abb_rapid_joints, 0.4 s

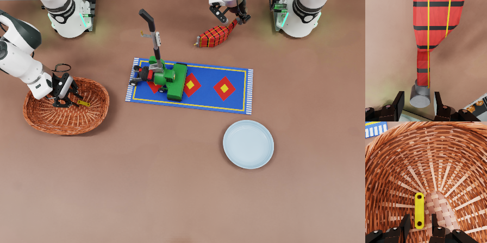R joints -95 79 74 -150 -88 126 -21, 400 -438 34, 7 36 -93, 95 -30 -4, 35. L joints -41 -10 -38 -157 -17 123 -10, 26 255 105, -25 35 -90, -83 -56 1, 45. Camera 844 27 1039, -33 -2 -94, -2 100 -2
T_ROB_R: MoveAbsJ [-95.2,78.8,74.0,-150.2,-87.8,126.2,-20.8], vmax, fine, tool0;
T_ROB_R: g_MoveTo 34.6;
T_ROB_L: MoveAbsJ [-40.7,-9.9,-38.3,-156.5,-17.2,123.0,-10.1], vmax, fine, tool0;
T_ROB_L: g_MoveTo 45.3;

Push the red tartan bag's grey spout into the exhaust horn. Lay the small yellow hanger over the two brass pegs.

T_ROB_R: MoveAbsJ [-94.0,79.1,72.4,-149.9,-88.6,127.9,-20.0], vmax, fine, tool0;
T_ROB_R: g_MoveTo 34.3;
T_ROB_L: MoveAbsJ [-41.0,-9.6,-38.7,-157.9,-18.0,124.7,-11.4], vmax, fine, tool0;
T_ROB_L: g_MoveTo 45.9;
